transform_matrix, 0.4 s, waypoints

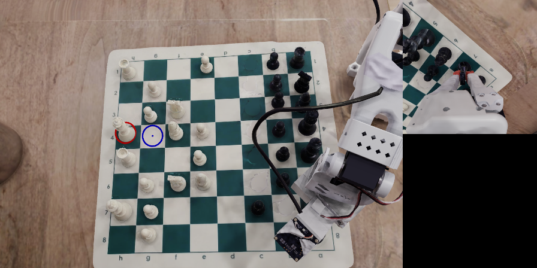R 89 177 41, 2 0 -100, -64 77 -2, 7. Camera 201 262 558, 8 -35 -93, -100 3 -10
matrix: -0.771 -0.637 0.025 0.089 -0.637 0.771 -0.003 0.177 -0.017 -0.018 -1.000 0.041; gripper: 0.007

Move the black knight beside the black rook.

matrix: -0.771 -0.637 0.025 0.096 -0.637 0.771 -0.003 0.172 -0.017 -0.018 -1.000 0.037; gripper: 0.022
